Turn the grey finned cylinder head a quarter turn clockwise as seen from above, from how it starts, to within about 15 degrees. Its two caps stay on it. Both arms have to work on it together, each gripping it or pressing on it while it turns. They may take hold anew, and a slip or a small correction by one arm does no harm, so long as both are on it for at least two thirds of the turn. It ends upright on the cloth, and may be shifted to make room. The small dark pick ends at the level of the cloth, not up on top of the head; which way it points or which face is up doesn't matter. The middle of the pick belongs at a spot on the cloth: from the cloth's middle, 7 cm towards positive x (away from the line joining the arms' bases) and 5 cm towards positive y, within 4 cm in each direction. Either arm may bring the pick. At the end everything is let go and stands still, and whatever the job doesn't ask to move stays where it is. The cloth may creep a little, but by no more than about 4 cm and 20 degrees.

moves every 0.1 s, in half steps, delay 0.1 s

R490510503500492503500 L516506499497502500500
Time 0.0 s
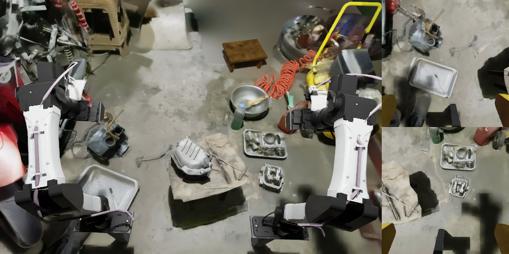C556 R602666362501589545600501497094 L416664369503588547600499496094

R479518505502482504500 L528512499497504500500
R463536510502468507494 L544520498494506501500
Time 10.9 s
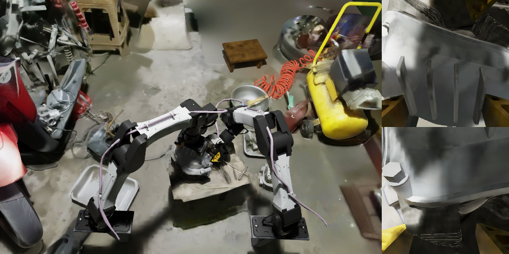C556 R526738367436562455443501582058 L506719364497600497589501455066

L503470502506500495490
L502470501506500495490
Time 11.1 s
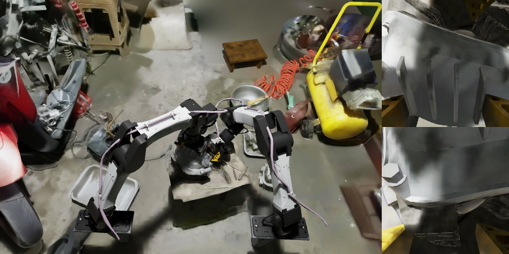C556 R526738368436562455443501582058 L506719364497600497590501455066

L503470502505500494490
L504472501504500495490
L504472501505500494490
L503474502505500494490
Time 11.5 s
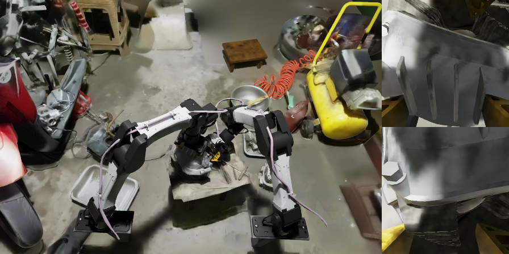C556 R526738368436562455443501582058 L505719363497600496590501456066

L506474505506502492490
L506474505505502494490
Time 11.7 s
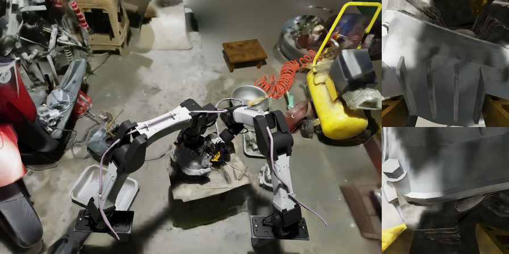C556 R526738368436562455443501582058 L505719363496600496590501456066

L506476505505502494490
L506476505506502495490
L506476505506502495490
L506476505505502494490
L506478505505502494490
L508478506505502494490
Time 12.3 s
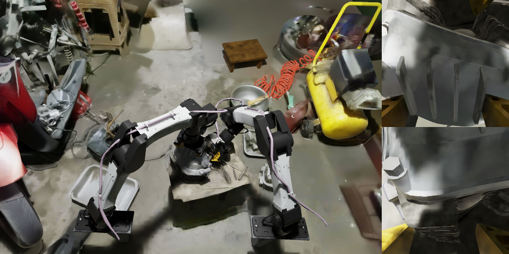C556 R526738368436562455443501582058 L505719363496600496590502456066

L508480506506500492490
L508480506505500494490
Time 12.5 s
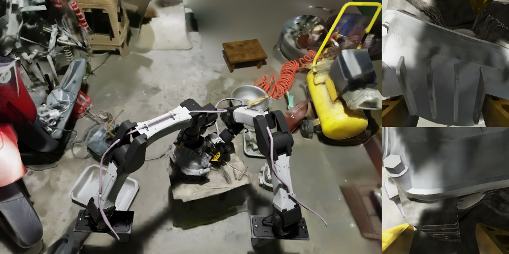C556 R526738368436562455443501582058 L505718363496600496590502456066

L509482504505500494490
L509486504505500494490
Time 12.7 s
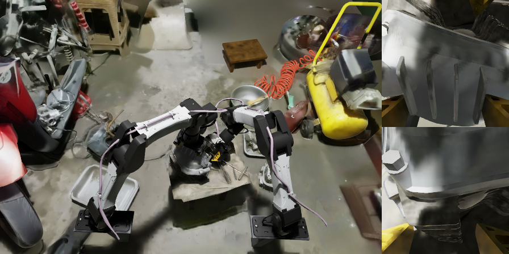C556 R526738368436562455443501582058 L505717363496600497590502455066

L506490502
L504496501
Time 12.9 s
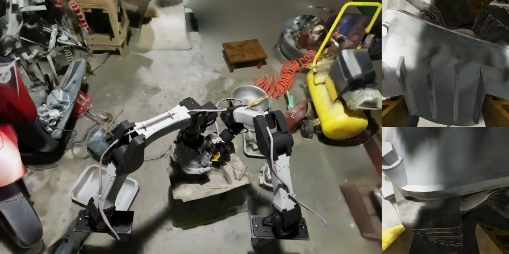C556 R526738368436562455443501582058 L505716363498600498590501455066

hold
L503506500
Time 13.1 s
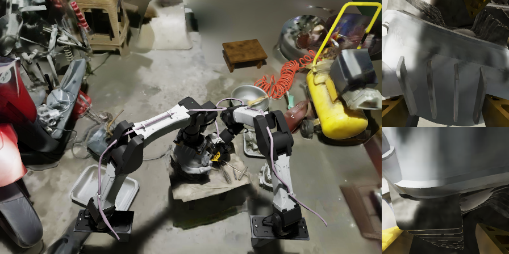C556 R526738368436562455443501582058 L505715363498600499589501455066

L503506500
L502506501
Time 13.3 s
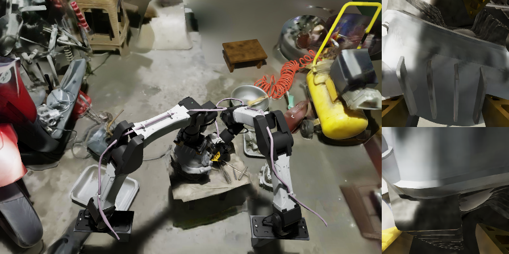C556 R526738368436562455443501582058 L505715363498600499589501455066

L500506500
L498506499
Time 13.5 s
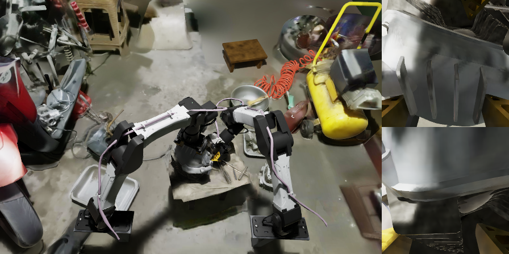C556 R526738368436562455443501582058 L506715364499600499589501455066

L498506499
L498506499
L498506499
R497498498498500499460 L498504499
R495498496500500500460
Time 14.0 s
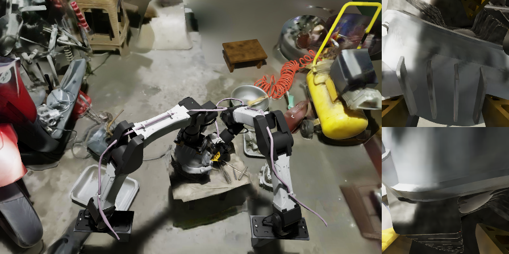C556 R527738367437562454443502582040 L505715364498600499589501455066

R492494497500504503460 L498500496497502500490
R493490492497510500460 L499498492497504500490
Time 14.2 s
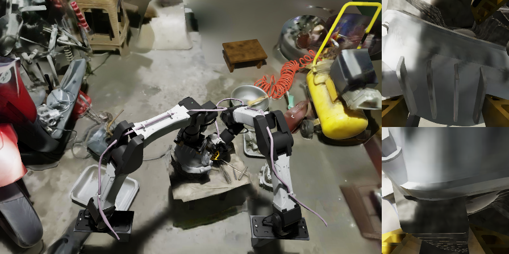C556 R527738367437563454442500581040 L505715364498600500589501454066

R493486480497518500460 L496494485497512500490
R491484468494526501490 L495492479497518500490
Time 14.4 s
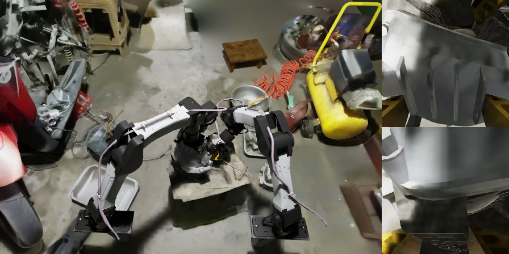C556 R527738367436564457444498583039 L505715364498600500587502451066

R488482452490536500490 L493490470496526499490
R483482438486544502490 L488490462496532499490
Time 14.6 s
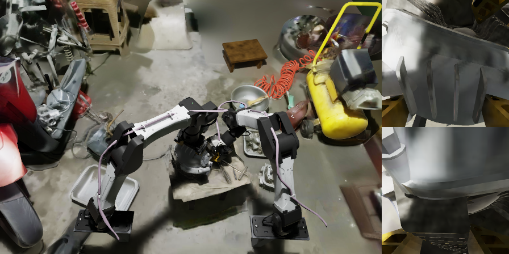C556 R527737365433565465450495587038 L505714363497600501583503445065

R480486426483550503490 L485494457493538500490
R481490421480552503490 L488500456491542498490
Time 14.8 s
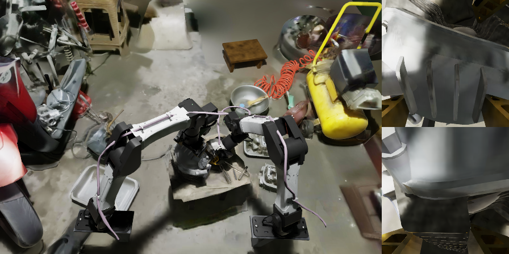C556 R525736360428564474461493592038 L504713361496600503576505435066

R484496424479554502490 L491504458490542497490
R485500427478554499490 L492508460490542497490
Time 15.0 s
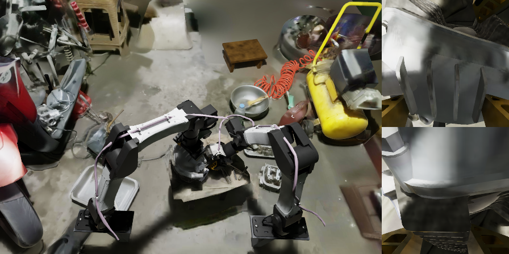C556 R524735356424563482471493595038 L503712359496600503569505427066

R485502432478554496490 L496512462490544497490
R486506435478556496490 L498514466490544497490
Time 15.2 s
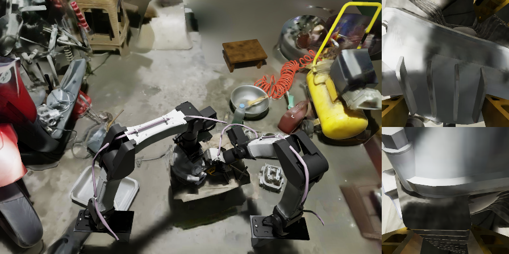C556 R523734351421561491483492598038 L502712357496600503558505419066

R487510441480558497490 L500516470490546497490
R487512443480560497490 L501518471490548497490
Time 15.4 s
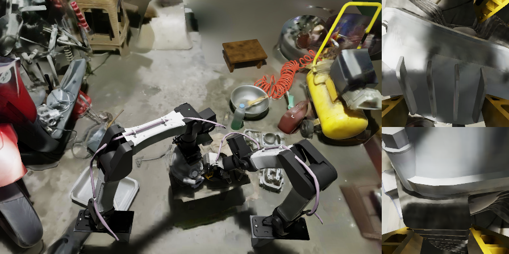C556 R521734346421561501496493600038 L502711355496600502547504412066

R488512449481560496490 L505518474491548498490
R489514455482562497490 L505518476494548498490
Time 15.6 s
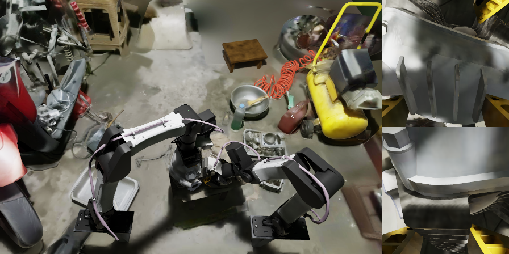C556 R519734341421561510509495599038 L501711353496600501535502406066

R487514463487562498490 L507516480494548498490
R490512470488564499490 L507516483494548498490
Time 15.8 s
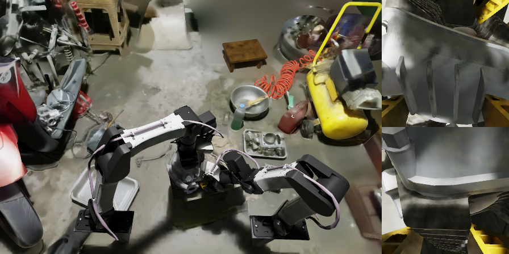C556 R517734336424562522525497597038 L501712351496600500518501402066

R491512476490566500490 L509514487495548496490
R493510480493566500490 L511512486495548496490
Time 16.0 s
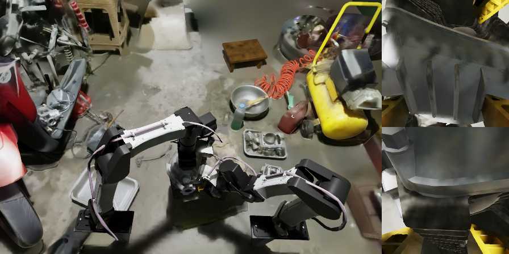C556 R515734333428563531538498592037 L502712350496600500504500400066

R493510485494566501490 L511512488497548498490
R494508491499566502490 L512510491497548498490
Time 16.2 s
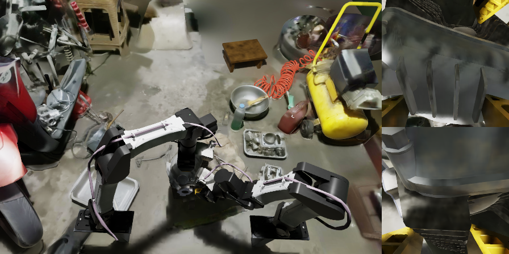C556 R514734331432563538547499588037 L502712349496600499493499400066

R491508498499566502490 L511510496497546498490
R489508504499564502490 L508510499497544498490
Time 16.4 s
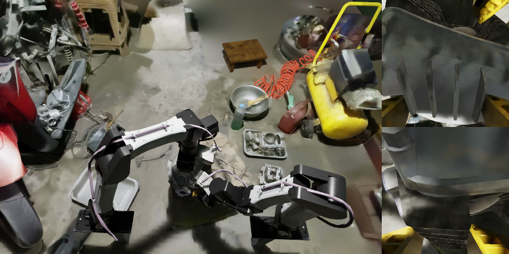C556 R512734329438563546558499581037 L503712348497600500480499402066

R493510510500558503490 L507510500497538498490
R497510510502552504490 L509510502498532499490
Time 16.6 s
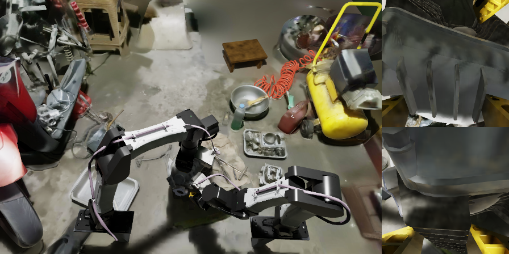C556 R510734328444564553568499574037 L504712348497600500468499405066

R502510511502542504490 L507510500497522500490
R506510512501534506490 L506510499497514500490
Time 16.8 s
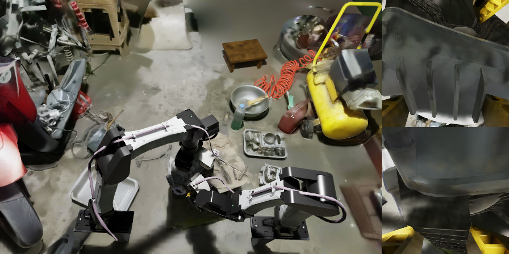C556 R509734327449564558574498567037 L504712349498600500460499409066

R509518514501526506490 L504516501497506500490
R511526515501524506490 L504524501
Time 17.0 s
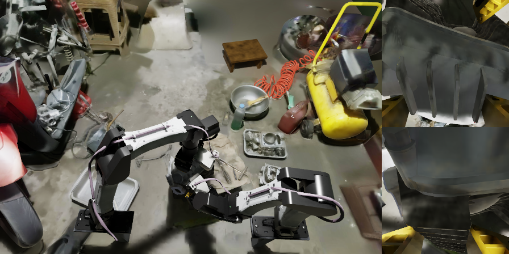C556 R509734327451564559576498565037 L504712348498600500456499410066

R511532515501522506490 L503532500
R512538511499518504490 L500540497493498502490
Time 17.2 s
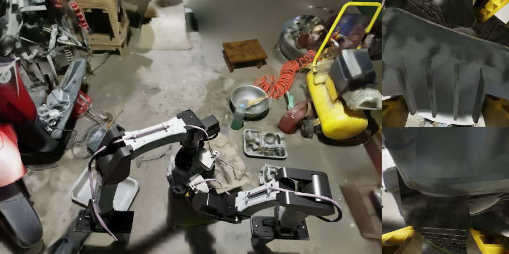C556 R509734328453563562578497563036 L505712349499600501454501411066

R513542502496516505490 L498544493492494504490
R516542499495514504490 L496546492490494503490
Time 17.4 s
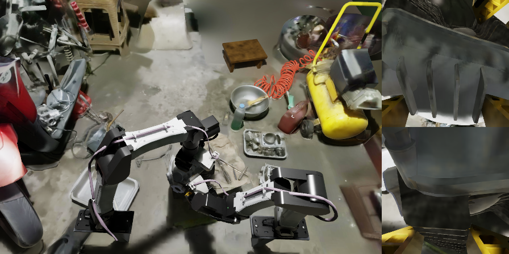C556 R508736329453562563578497562036 L505714350498600502453501412066

R520544500495514504490 L499548492490492503490
R522542501496514502490 L499548492490492503490
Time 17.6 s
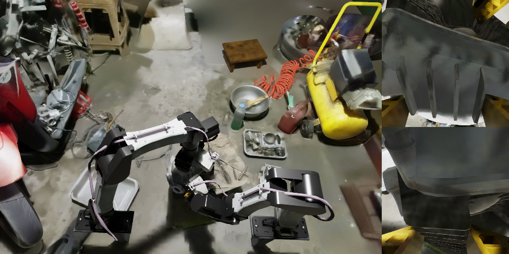C556 R508737328453562563579497562036 L505715349498600502452501412066

R519536501496514502490 L498548493490492507490
R522530501496514502490 L498552493488492509490
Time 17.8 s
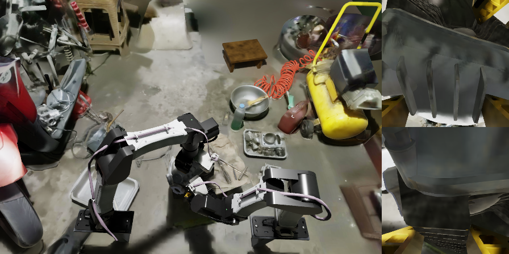C556 R508739328453562563579497562036 L505716349498600502452501412066

R522528501496514502490 L498556493487492511490
R522528501496514502490 L498562493486492512490
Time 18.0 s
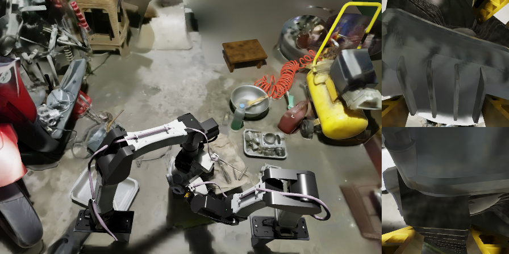C556 R508739328453562563579497562036 L505716349499600502452501412065

R522528501496514502490 L498570493485492514490
R520526503496512502490 L498576493484492515490
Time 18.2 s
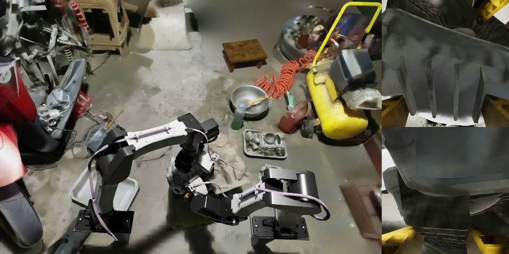C556 R508739328453562563579498561036 L505717349498600501452500412065

R522520504497512500490 L496570495487490515490
R521516505497510500490 L495564494488490513490
